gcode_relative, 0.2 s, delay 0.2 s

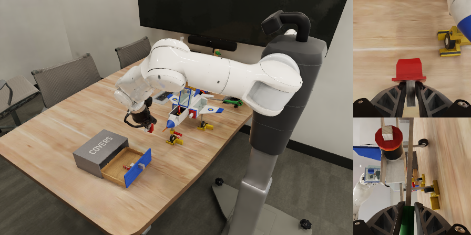R 274 -300 87, 48 88 -6, -12 0 -99, 14. L 486 156 108, 0 -38 -92, -100 5 -2, 10. Camera -65 823 744, 42 -71 -56, -86 -51 0

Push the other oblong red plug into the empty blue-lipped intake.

T1 G91 G1 X0.0 Y0.0 Z0.0 A0.0 B0.0 C0.0 S0.0
T2 G91 G1 X-0.8 Y-18.2 Z1.9 A-0.4 B0.2 C-0.1 S0.0
